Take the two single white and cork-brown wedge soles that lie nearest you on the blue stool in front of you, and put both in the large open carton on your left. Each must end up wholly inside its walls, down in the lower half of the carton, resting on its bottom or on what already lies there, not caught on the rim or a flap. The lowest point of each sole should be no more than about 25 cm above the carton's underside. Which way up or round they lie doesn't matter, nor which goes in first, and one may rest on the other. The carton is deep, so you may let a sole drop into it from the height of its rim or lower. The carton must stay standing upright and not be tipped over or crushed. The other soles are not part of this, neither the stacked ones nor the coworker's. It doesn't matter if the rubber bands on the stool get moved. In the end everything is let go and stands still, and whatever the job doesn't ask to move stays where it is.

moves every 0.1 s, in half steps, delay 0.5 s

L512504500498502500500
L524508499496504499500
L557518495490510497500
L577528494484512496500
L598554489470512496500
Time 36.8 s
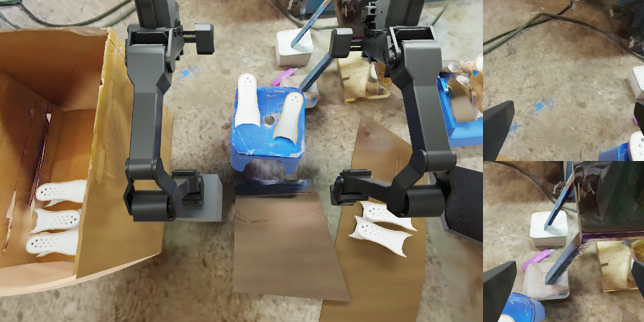C574 R576643370501565576600498500085 L460634372499561579600504499086

L607578484460508497500
L602602479454500500500
L592614476451496502500
L582620472453490506500
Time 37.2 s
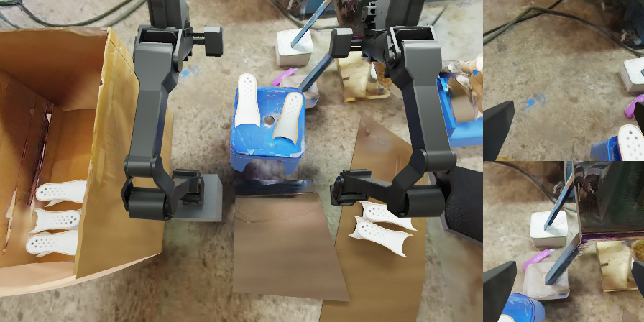C574 R576643370501565576600498500085 L471638371505566575600502492086

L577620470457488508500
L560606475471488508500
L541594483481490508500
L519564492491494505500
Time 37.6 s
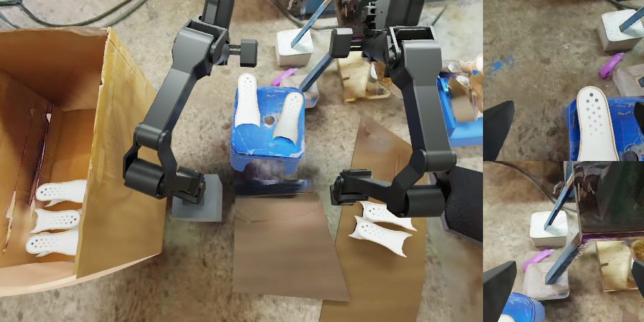C574 R576643370501565576600498500085 L491657368506585552600499490086

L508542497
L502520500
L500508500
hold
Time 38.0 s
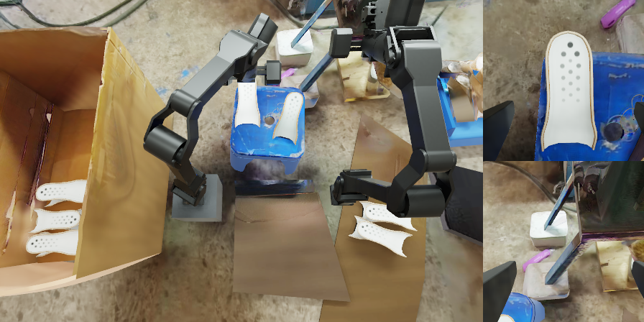C574 R576643370501565576600498500085 L504679363498595531600503498086

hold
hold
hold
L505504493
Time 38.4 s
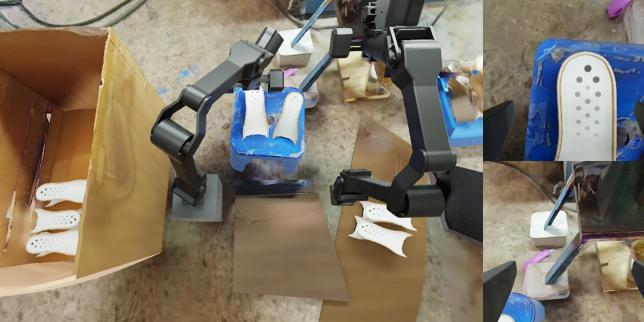C574 R576643370501565576600498500085 L505684362497595530600504499086

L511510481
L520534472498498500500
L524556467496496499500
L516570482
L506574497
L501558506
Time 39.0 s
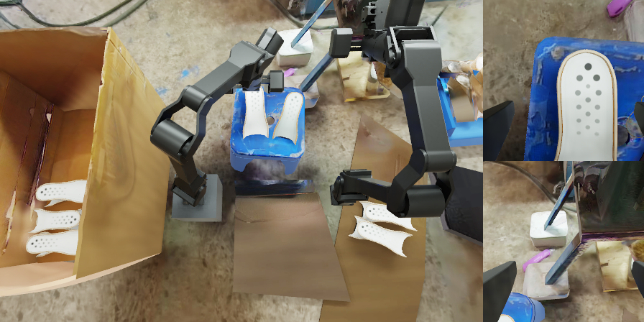C574 R576643370501565576600498500085 L505685361497595530600504499086

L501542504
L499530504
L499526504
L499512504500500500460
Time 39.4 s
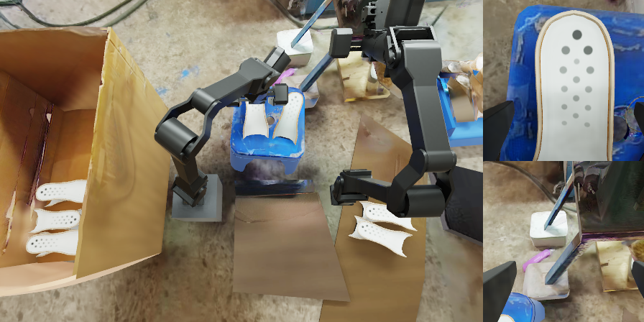C574 R576643370501565576600498500085 L509698357496596528600504501086

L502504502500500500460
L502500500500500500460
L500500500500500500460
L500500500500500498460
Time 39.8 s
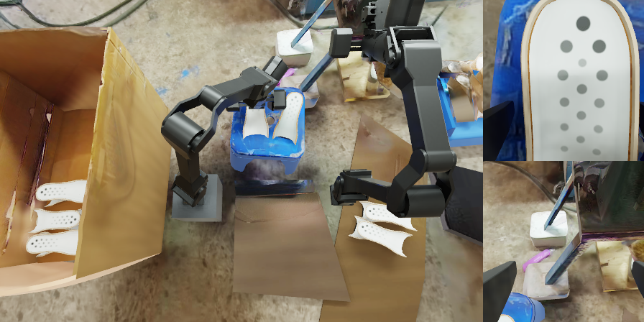C574 R576643370501565576600498500085 L509705358496596528600504501086

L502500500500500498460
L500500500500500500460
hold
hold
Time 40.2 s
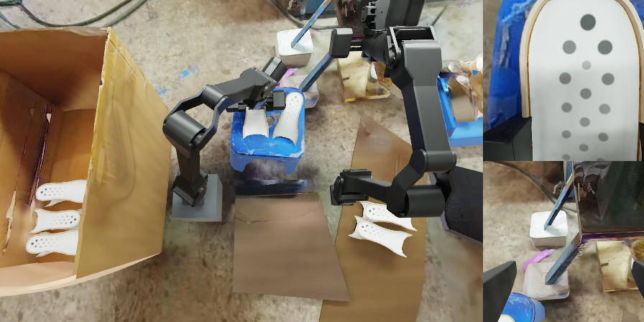C574 R576643370501565576600498500085 L508705358496596528600504501044

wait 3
L500486500
L500474500
L498440500
L496414499
L477384503502492498490
L457370503502486496490
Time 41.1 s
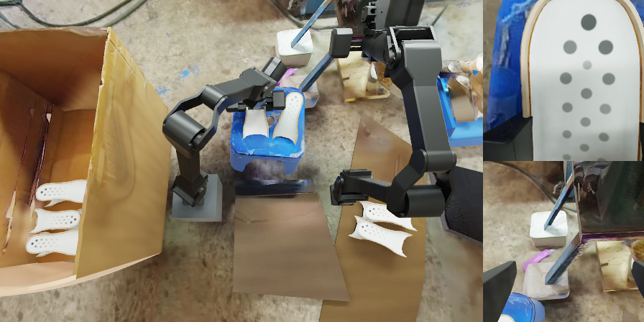C574 R576643370501565576600498500085 L508705358496596528600503501044

L433366505507480493490
L419372506509478491490
L409380504511474489490
L405382504513472490490
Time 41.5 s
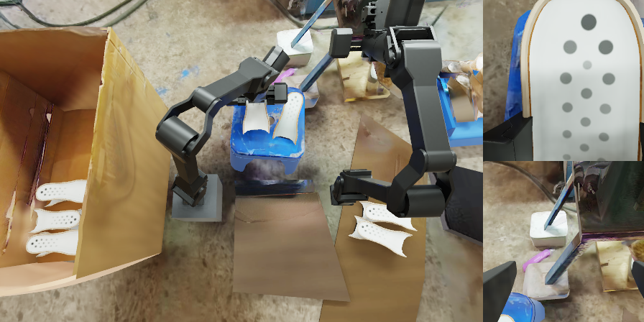C574 R576643370501565576600498500085 L507689358496596528600503502044

L399388501517468490490
L395388500522466489490
L393392498524464489490
L394390496527464491490
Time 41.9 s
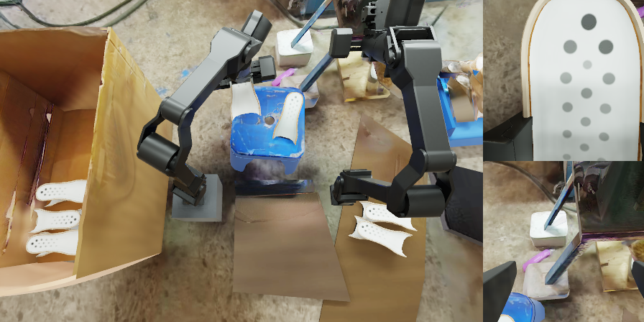C574 R576643370501565576600498500085 L492663360497594534598497518044

L392392492529464496490
L390394490531462496490
L389396486533460498490
L387400483534460500490
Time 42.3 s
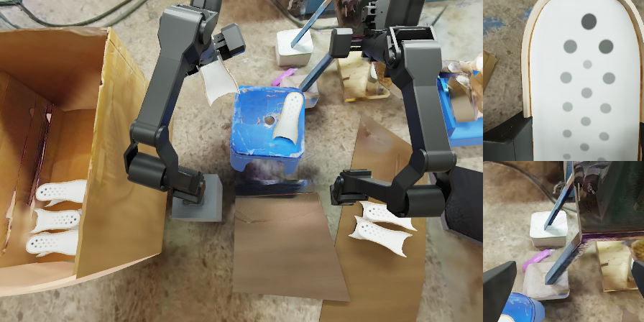C574 R576643370501565576600498500085 L471640360495589546591485539044

L382404479532458504490
L376408476531458506490
L370422473527456508490
L364436472521454509490
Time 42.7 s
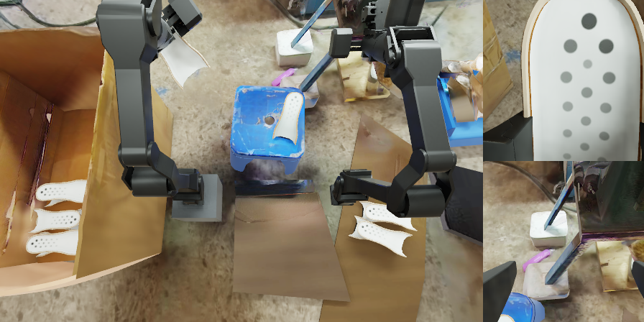C574 R576643370501565576600498500085 L449619358483578561577472557044

L360470472511456506490
L357498469504458501490
L370550473489464489490
L388586477481470477490
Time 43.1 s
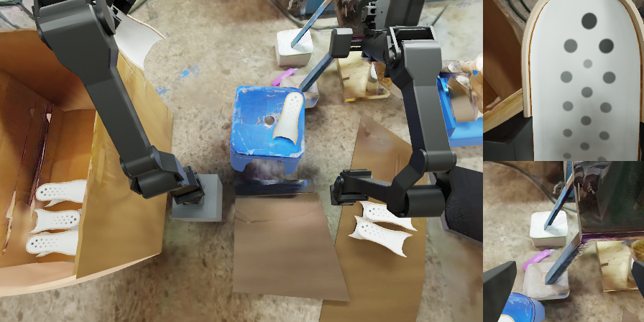C574 R576643370501565576600498500085 L423600353461562568559461570044

L412618480476478469490
L428632483474482464490
L444640483473486462490
L454644482473488462490
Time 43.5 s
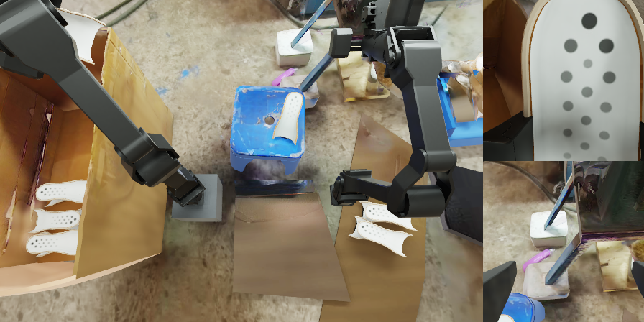C574 R576643370501565576600498500085 L396600347443561555537459583044

L468626484478490467490
L474606486482492471490
L483566492488496482490
L491538495493496489490
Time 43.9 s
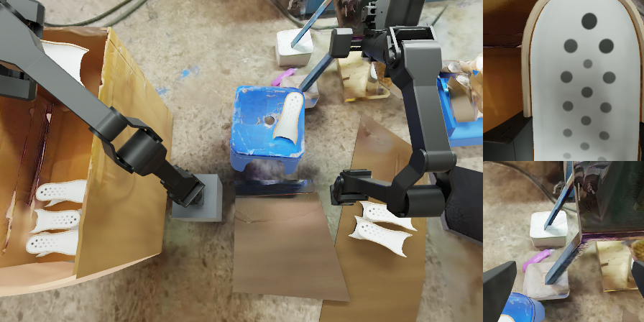C574 R576643370501565576600498500085 L380625343453581535516469594044

L496518498497498496540
L498510498498500498540
L500504498500500500540
L500502498500500500519
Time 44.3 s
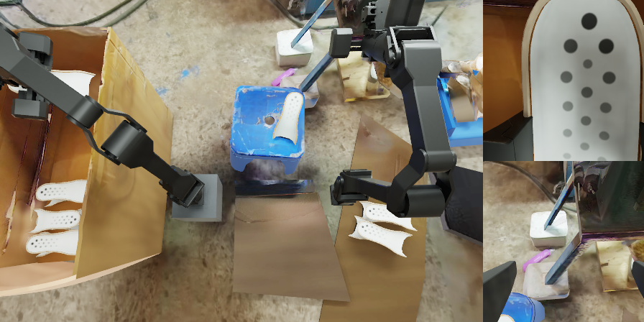C574 R576643370501565576600498500085 L374647340469593521506479598044

hold
hold
hold
hold
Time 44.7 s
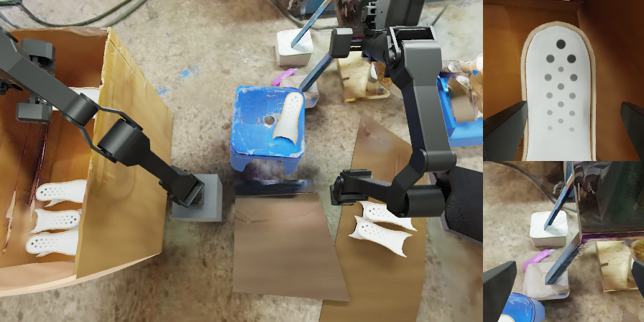C574 R576643370501565576600498500085 L373650340471594520505480598087

hold
R506500501 L510492503500502502500
R510500499500504500500 L518484504499504504500
R522498499500508500500 L541462513501512508500
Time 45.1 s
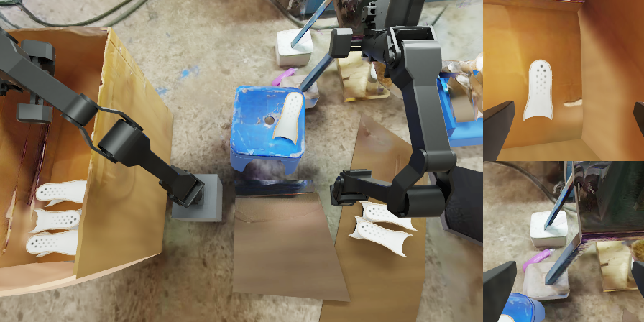C574 R576643370501565576600498500085 L373650340471594520505480598086

R528500500500510500500 L556446515502518512500
R538498499502512500500 L580424522503526521500
R541500497500512500500 L594410524507530527500
R543498495500514500500 L608406526510534530500
R543498495500514500500 L610410522511536528500
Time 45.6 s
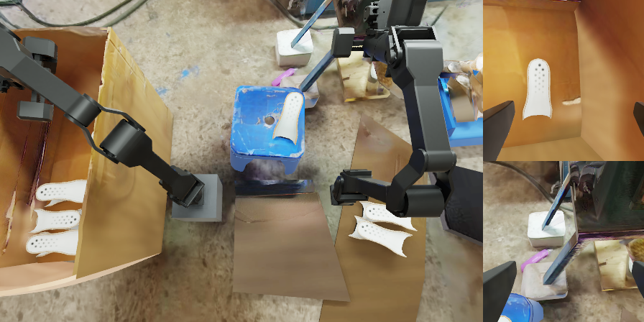C574 R578643370503565576600498498085 L377646341469593521508480598086

R539498495500512500500 L620420524513540524500
R535498494500510500500 L626428522513542522500
R525498495500508500500 L635452520510548515500
R517498496 L641468518509550511500
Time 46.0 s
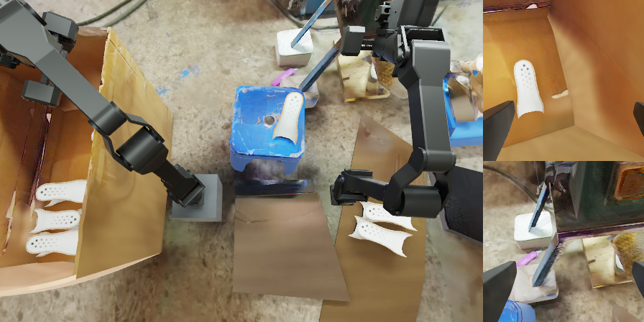C574 R586643369510566575599498489085 L396629347460585533532479593086

R508498499 L643496517501554506500
L645516517496554501500
L641536514488552500500
L640548512484550500500
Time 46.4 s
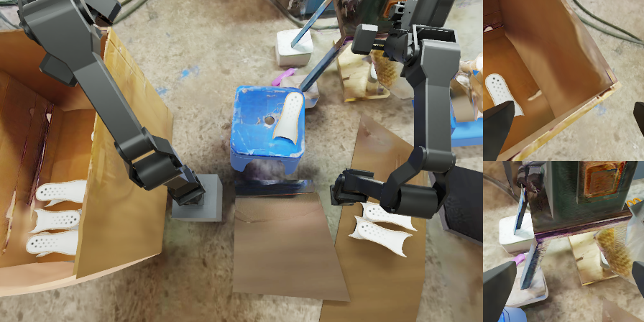C574 R593643368516566574598498481085 L421614351460575552560479577086

L634562507480546499500
L628572507478544501500
L625580502475540505500
L623584498475538507500
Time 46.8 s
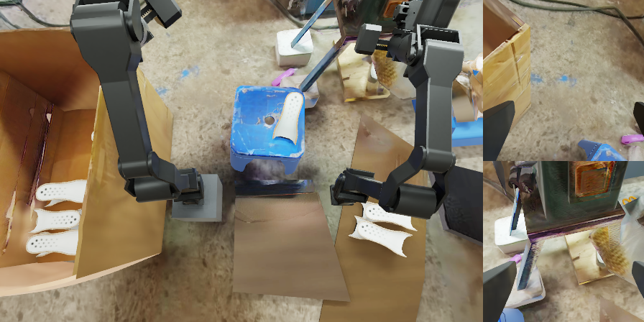C574 R594643368516566574598498480085 L451616355481576562585482549086

L618588491477534509500
L616590489477532509500
L615592487481530510500
L613594484483528510500
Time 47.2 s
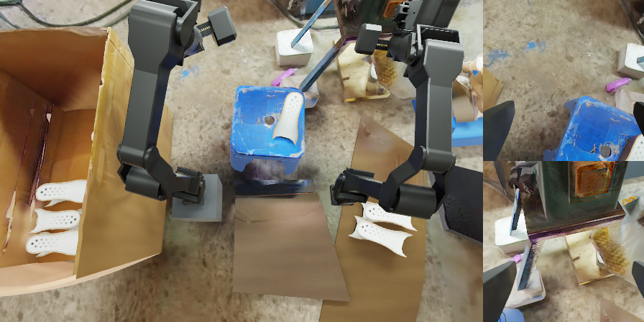C574 R594643368516566574598498480085 L478629356498585553597488522086

L611596482485526510500
L609594480489524511500
L606596479491522507500
L604598479493522505500
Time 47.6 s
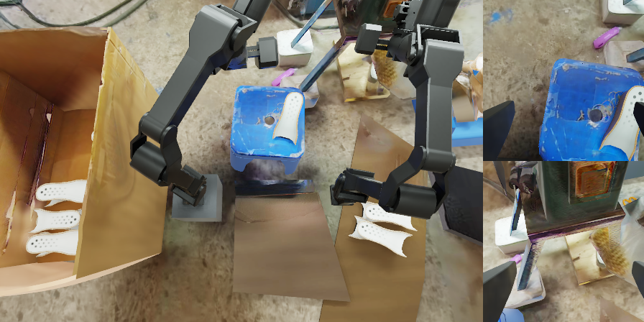C574 R594643368516566574598498480085 L502648354503592539600496501086

L581590484496518503500
L562582486498512502500
L533558492500506502500
L517538496
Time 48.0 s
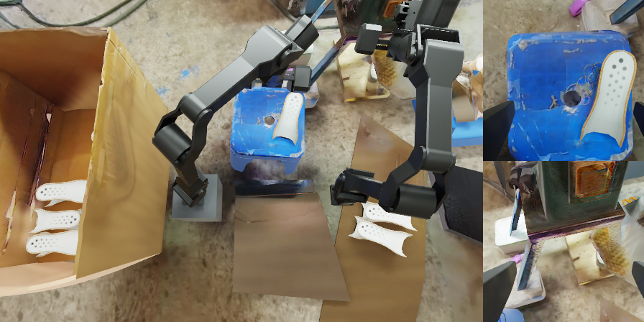C574 R594643368516566574598498480085 L524667350503595530599502483086

L504518501
L500508500
hold
hold
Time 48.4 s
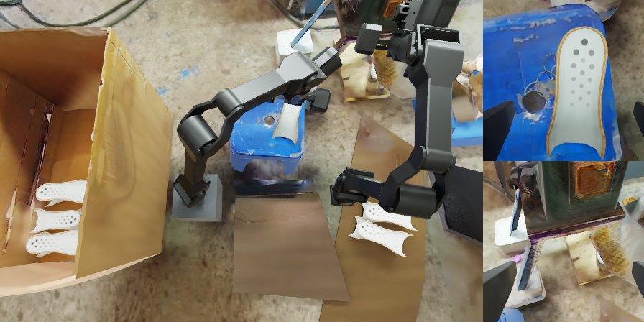C574 R594643368516566574598498480085 L537683347504596528596503474086

L502512500500502500500
L504522501
L505546507500506500500
L505566509500508500500
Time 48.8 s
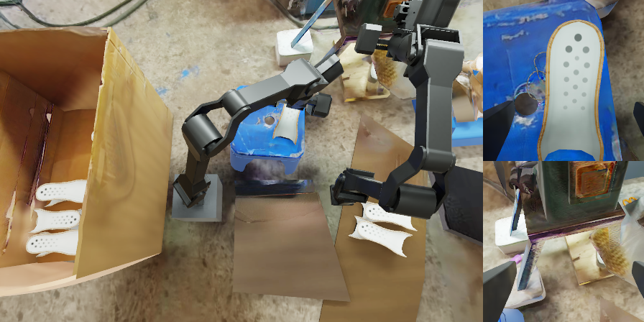C574 R594643368516566574598498480085 L538685347504596528596504474086

L505568509
L503558508
L503544506
L501536504
L501528504
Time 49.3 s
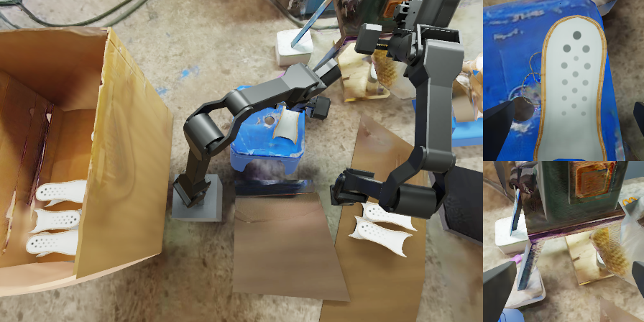C574 R594643368516566574598498480085 L539693348505596528596503471086

L499524504
L500512502500500500460
L500506500500500500460
L502500500500500500460
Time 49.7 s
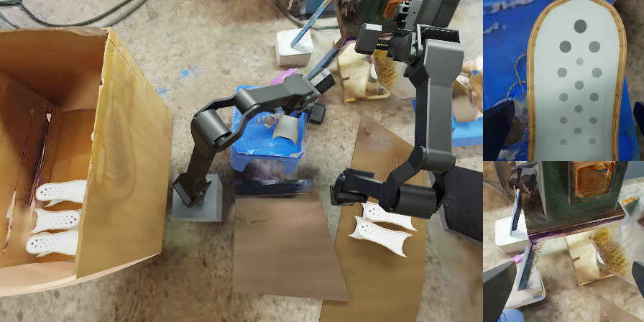C574 R594643368516566574598498480085 L539703349505596528595503470086

L500500500500500500460
L500500500500500500460
L498502500500500500460
L500500500500500500460
